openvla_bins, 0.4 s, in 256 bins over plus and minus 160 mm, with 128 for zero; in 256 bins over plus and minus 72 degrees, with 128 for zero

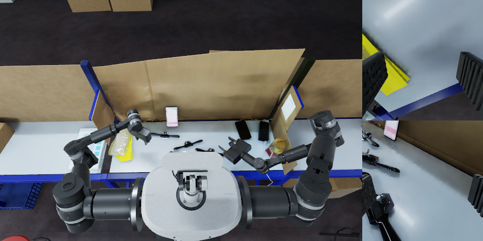R 276 141 1305, -55 -40 73, 75 -62 23, 80. L -241 124 1299, 1 56 83, 87 40 -28, 60. Camera 1281, -2 -56 -83

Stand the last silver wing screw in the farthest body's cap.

done
